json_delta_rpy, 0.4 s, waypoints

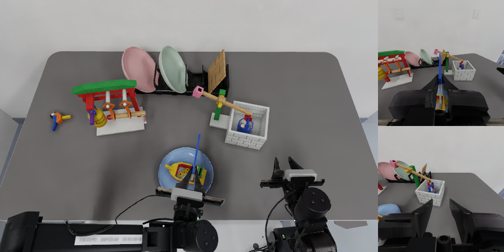R 229 -298 189, 94 3 -34, 2 -100 -1, 39. L 187 -27 239, 97 -16 -18, -17 -98 -2, 5. Camera -3 -9 880, 45 -1 -89, 0 -100 1

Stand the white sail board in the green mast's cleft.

{"right": {"position": {"x": -0.1, "y": 0.1, "z": -0.3}, "rotation": {"roll": 0.0, "pitch": 0.0, "yaw": -0.1}}, "left": {"position": {"x": -5.2, "y": -12.8, "z": -8.7}, "rotation": {"roll": -1.2, "pitch": 3.8, "yaw": -4.7}, "grip": 0.00}}
